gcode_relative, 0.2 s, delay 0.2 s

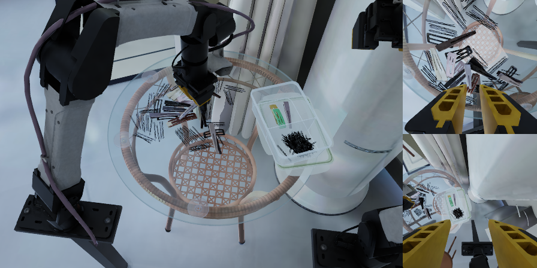R 275 -255 309, 46 -2 -89, 2 -100 3, 60. L 314 79 68, -1 0 -100, -66 -75 1, 20. Camera -199 1 695, 54 7 -84, 12 -99 0

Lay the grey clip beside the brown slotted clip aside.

T1 G91 G1 X0.0 Y0.0 Z0.0 A0.0 B0.0 C0.0 S60.1
T2 G91 G1 X2.3 Y3.0 Z-8.3 A0.1 B0.1 C1.1 S19.6
